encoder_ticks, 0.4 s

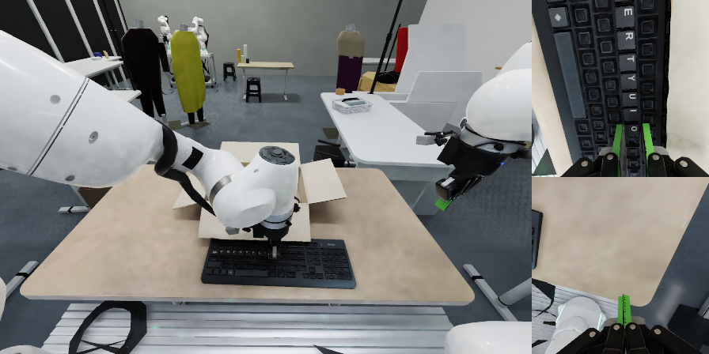R joints -1 -44 -9 -148 -6 104 -24, 314 -474 214, 0 0 -100, 34 -94 0, 0. L joints -58 7 -1 -129 4 138 -147, 290 -52 36, 6 0 -100, 100 -3 6, 22. Camera -53 -23 574, 79 -1 -61, 0 -100 2
2035,1549,1947,359,1978,3233,1777,0,1392,2127,2033,576,2093,3621,371,22

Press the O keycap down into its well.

2035,1549,1947,359,1978,3233,1777,0,1391,2132,2032,576,2093,3625,370,0
